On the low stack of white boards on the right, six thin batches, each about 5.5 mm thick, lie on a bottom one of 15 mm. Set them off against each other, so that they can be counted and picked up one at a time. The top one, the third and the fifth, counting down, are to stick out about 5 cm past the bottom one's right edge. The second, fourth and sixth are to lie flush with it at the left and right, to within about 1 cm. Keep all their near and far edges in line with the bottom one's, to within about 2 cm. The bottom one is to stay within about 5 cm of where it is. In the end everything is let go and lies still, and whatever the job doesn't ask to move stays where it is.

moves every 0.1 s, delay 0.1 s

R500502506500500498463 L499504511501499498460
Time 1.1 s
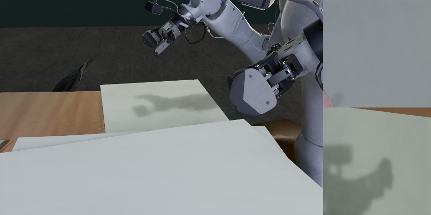C523 R487590584424559474468500595121e596600610 L525551390424560527534500594121e632565380

R500504512499499496464 L497508523502498496460
R499505521498500494476e502479524 L495514536502499494460
R498505526498500492494e503472530 L494517543503498493470
R499509534501500490500 L494520551503498492482
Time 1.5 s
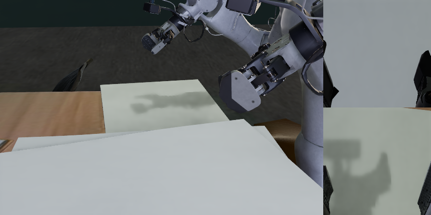C523 R487591588428563471466505594086e596596615 L524555401427563527530494595072e631563379

R499509536500500489500 L494522557503498491493
R498508538498499489500e496468524 L493525564504497490500e483465487
R498508539497499488500e496461527 L493527568505497489500e474455486
R499511544499500487500 L494530570504498488500
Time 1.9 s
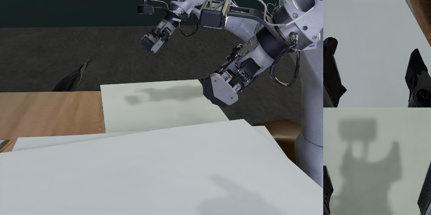C523 R487595601440573467465513593085e594585624 L520563425434570527522483596061e625552376

R499511544499500487500 L494529571504498488500
R498509542498500487500e485462515 L495529570503498488500
R498508541498500487500e481464511 L494529567503498488500
R499508543499500488500 L494528562503498488500
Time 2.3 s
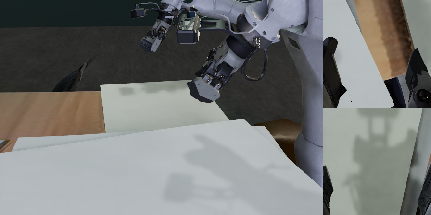C523 R487600614454580463466523591085e590573630 L517572451443576530514473595061e607530374

R497505536498500490500 L494525559503497490500
R496503530498500491500 L495522553503497492500
R498503531499501491500 L496520548503498492500e451482535
R499501528500501493500 L496515538503499493500e464482532
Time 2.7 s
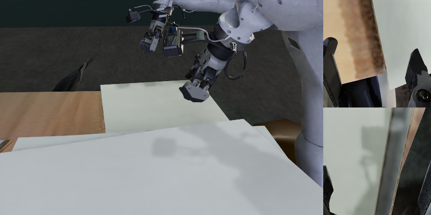C523 R486604629470586459469531590085e579560631 L514583477454582533503465594061e579514387

R499500525500501495500 L495511529501499495500
R498497514 L496506515
R498497505 L499502505
hold
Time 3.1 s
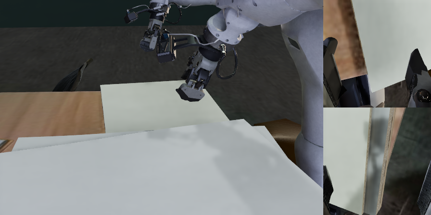C523 R486605637474588460471533590085e573552630 L513587487459585534500463593061e569510396

hold
hold
hold
R501508497 L498508507
R502515496 L497517513
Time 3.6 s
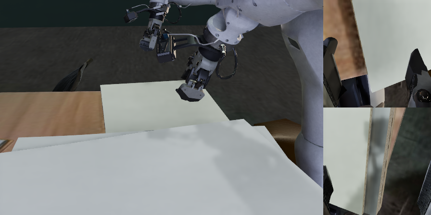C523 R486605636474588459471533590085e573552630 L513588487458584534499463593061e568511396

R505525494 L498531519
R506530493 L497540521e474504528
R508536492 L499551519e472509530
R508538491 L498558513
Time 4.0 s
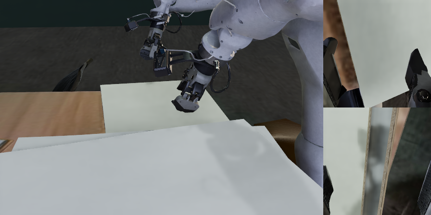C523 R486614633473587459471533590085e576554630 L511600495457584535500462592061e559514404

R508537491 L500561508
R508535492e502502501 L502561504
R506528494e501501500 L503552500
R505521496 L504543498
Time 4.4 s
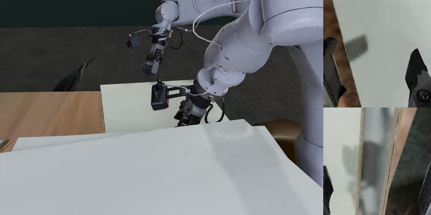C523 R489628630474587459471533590085e577556631 L510623499458584534500462593061e550524413

R502515496 L502527499
R503514496 L502518500e494499513
R502512497 L500512502e494494515
R501512497 L499511500
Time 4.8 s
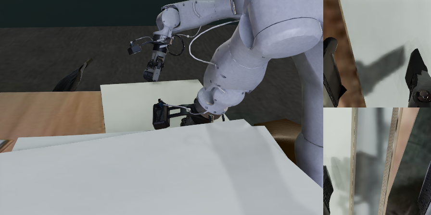C523 R489634629474588459471533590085e577557631 L510633499459584534499462593061e547529416

R501508499 L499507500
R500500500 L500500500
R500500500500500500500 L500500500
L499498500
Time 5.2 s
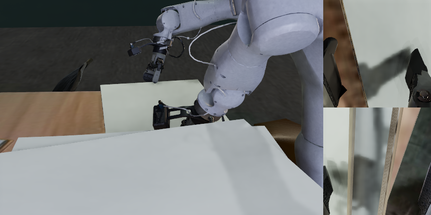C523 R489635628474587459471533590086e577558630 L510634499458584534500463593061e547528418

L500497500
L500497500
hold
hold
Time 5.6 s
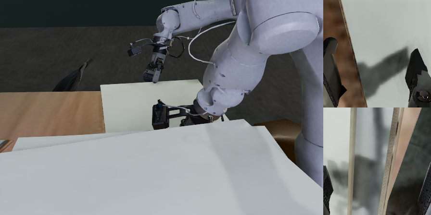C523 R489635628474587459471533590086e577558630 L510633499458584534500463593061e547528418

hold
R501502500 L501501501
R502504501501500498500 L501504501
R502506501 L501505501
R502507500 L500506501e497496509
R502507500 L500504501e498494508
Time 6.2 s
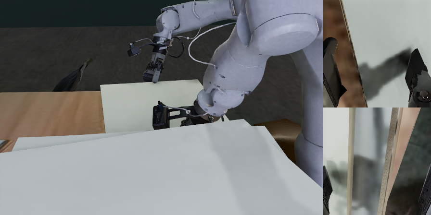C523 R489635628474587459471533590087e577558630 L510634499459585534499463593061e547529418

R503506500 L500503498
R500500500500500500500 L500500500500500500500
L500500500
hold
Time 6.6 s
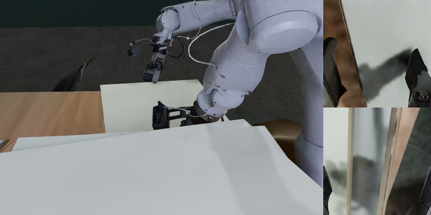C523 R489636629474587459471533590088e577558630 L510634499458584534499462593061e546528419

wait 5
R499498509 L500498504500501501500
R498495518 L499496508501502501500
R497492523 L498497513
R495490521500501500500 L497498514e495495516
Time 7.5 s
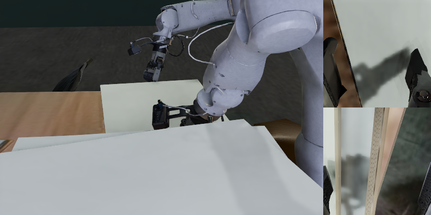C523 R489635632475588459471533590086e575558629 L510634500458584535500462592061e546528419

R495493511 L498500514e495494519
R496496503 L499499517
R498498499 L499499515
R498498499 L499499515
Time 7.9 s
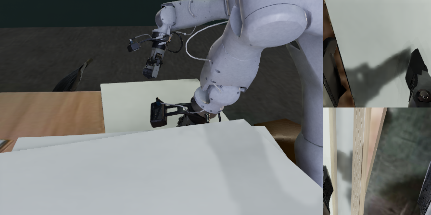C523 R489633638475588460472533590085e572558628 L509634504458584534500462593061e545527425

R498498499 L501498514502501501500
R499498499 L502497512503502501500e499494510
L503496511503502500500e499491510
L503497509502502500500
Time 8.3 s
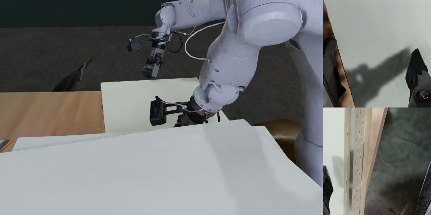C523 R488633637475588459472533590085e571558627 L508634508458583536501460592061e544527428

L503497509503502500500
L503497511503502501500
L503497511503502501500
L503497512503501500500e499495510
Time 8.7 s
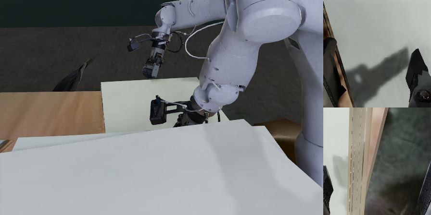C523 R488633637475588459472533590085e572558628 L508634509458582538502459591062e544526429

L503497513e499494512
L503497514
L502496515502502500500
L500500500500500500500
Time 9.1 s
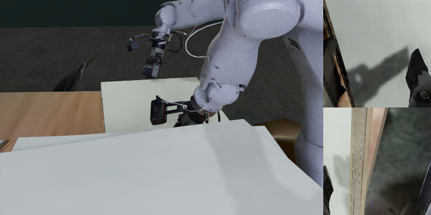C523 R488633637475588459472533590085e572558628 L509634510458583537501459591062e544524431

L500500500
L500500498
L500500497
L500501497
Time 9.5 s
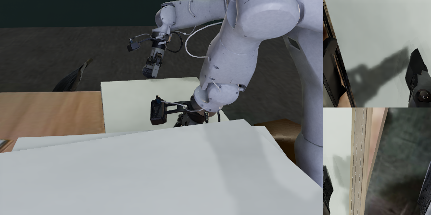C523 R488633637475588459472533590085e572558628 L509634509458582538501459591061e544524431

hold
hold
L500499498498500500500
L500498497497500500500
L500498502499501500500
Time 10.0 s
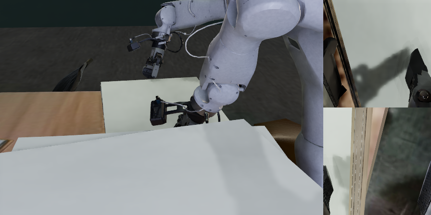C523 R488633637475588459472533590085e572558628 L508634508458583536501460592061e544524430

L501499506501502500500
L501498507502501500500
L502498507502501500500
L502499507503501500500
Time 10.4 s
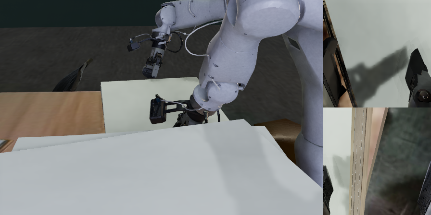C523 R488633637475588459472533590085e572558628 L509633510458583538502460591061e544524431

L502499508503502500500e500497506
L502498509e499496508
L501497511
L501497512
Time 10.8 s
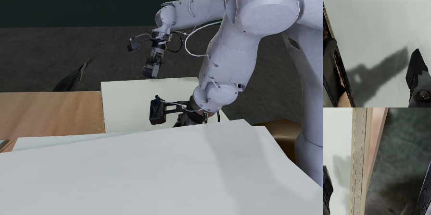C523 R488633637475588459472533590085e572558628 L508634510459582539503459591062e544523432

L502497513
L502496514
L502496516503501501500
L502496517503501501500
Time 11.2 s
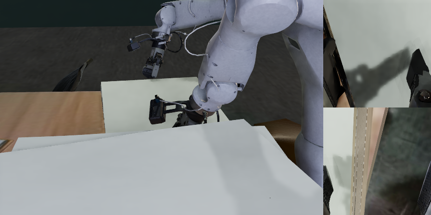C523 R488633637475588459472533590085e572558628 L508634510458583538503459591063e544523433

L502496517503501500506e499498511
L500500500500500500500
L500500500
L500500503
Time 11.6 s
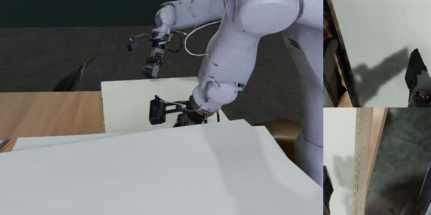C523 R488633637475588459472533590085e572558628 L508634509458583537502460591060e544523432

L501500501500500500514
hold
L501500502500500500495
L501500502500500500488
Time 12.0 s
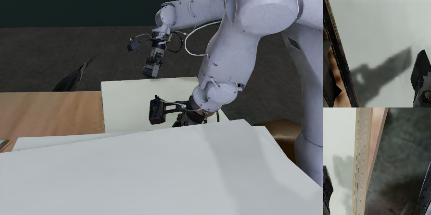C523 R488633637475588459472533590085e572558628 L508634510458583538502459591070e544523433

L501500501500500500491
hold
hold
hold
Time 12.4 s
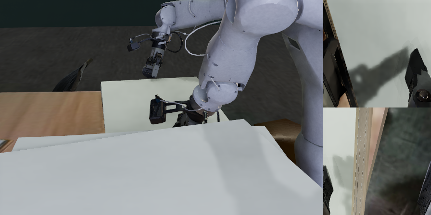C523 R488633637475588459472533590085e572558628 L508634510458583538502459591060e544523433

hold
L501499500
L501499502
L500498504
L499498505
L499497506501500500500
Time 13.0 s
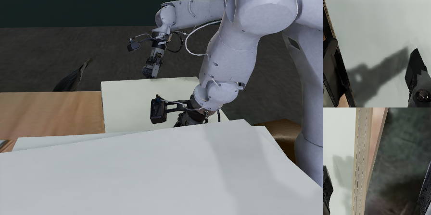C523 R488633637475588459472533590085e572558628 L509634511458583537502460592060e544523433

L500496507
L500496509503501501500
L500496510503501501500
L500496511e500496508
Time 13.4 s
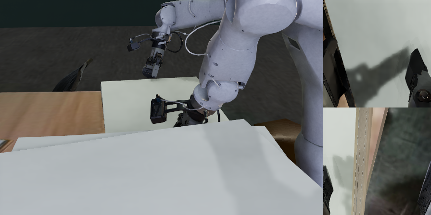C523 R488633637475588459472533590085e572558628 L509634511458583537501460592061e543523433

L500495512e500495509
L500495513
L499495514503502500500
L499495514503502500500
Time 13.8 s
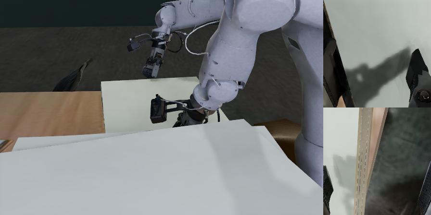C523 R488633637475588459472533590085e572558628 L509634511458583536501460592062e543522435

L500494515503501501500
L500500500500500500500
hold
L499500496
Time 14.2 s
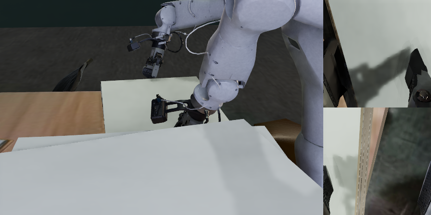C523 R488633637475588459472533590085e572558628 L509634511459584536501461592060e543522435

L501501496
L500501496
L499500498
L499500498
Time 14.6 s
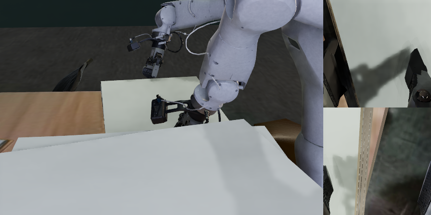C523 R488633637475588459472533590085e572558628 L509634511459583537501460592060e544522435

L499500498
L498499498501501501500
L498499499
L499500500
L499498504501500501500
L499497506502500501500
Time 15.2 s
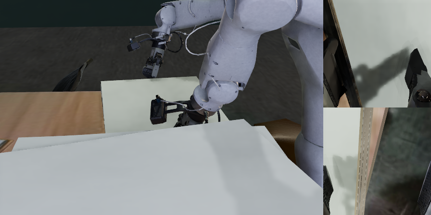C523 R488633637475588459472533590085e572558628 L509634510458583538502459591060e544522434

L500496507503501500500
L500497507
L499496507502501501500
L499495509503501501500
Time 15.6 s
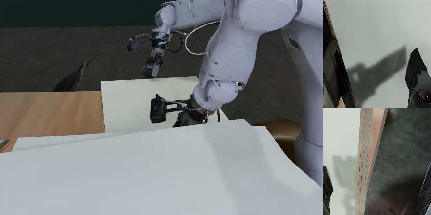C523 R488633637475588459472533590085e572558628 L509633511459582539502458591060e544522434

L499494510503502501500
L499493511504502501500
L499493512504502501500
L499493513504501502500e500497505
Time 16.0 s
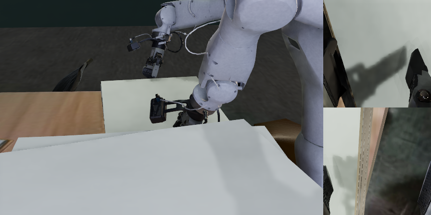C523 R488633637475588459472533590085e572558628 L509633512459582539502458591061e544522434

L498493514504501502500
L498493514503502501500
L499493514503502501500
L499493515503502502500
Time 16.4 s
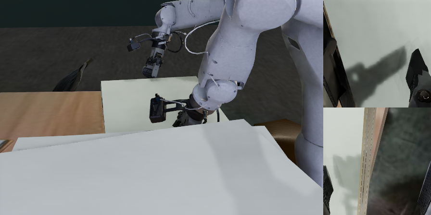C523 R488633637475588459472533590085e572558628 L509633513459582540502457590062e544521436

L499493515503501502500
L498493515504501501500
L499493516504502501500
L499493516504502501500
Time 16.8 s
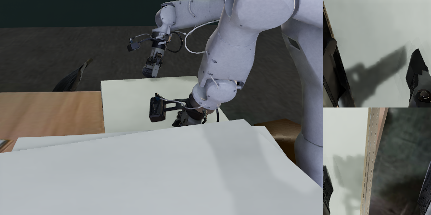C523 R488633637475588459472533590085e572558628 L508633513459582539502458591062e543522436

L499493515504502501500
L500493514503502501500
L500493513503501501500
L500493513504501501500
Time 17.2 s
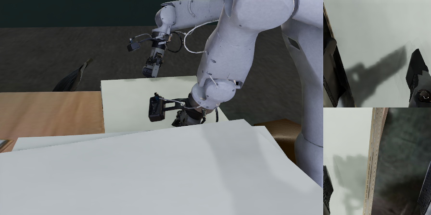C523 R488633637475588459472533590085e572558628 L508633514459582539502458591062e543522437

L500493513504502501500
L500493513504502501500
L500493513504502501500
L500493513504501501500
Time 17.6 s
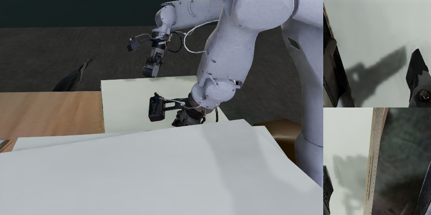C523 R488633637474588459472533590085e572558628 L508633514459582540502458591062e543522437

L500493512504501501500
L500493512503502501500
L500493512503502502500
L500493512503502502500
L500493512504502501500
L500493512504501501500
L500493512503501501500
L500493512503501501500
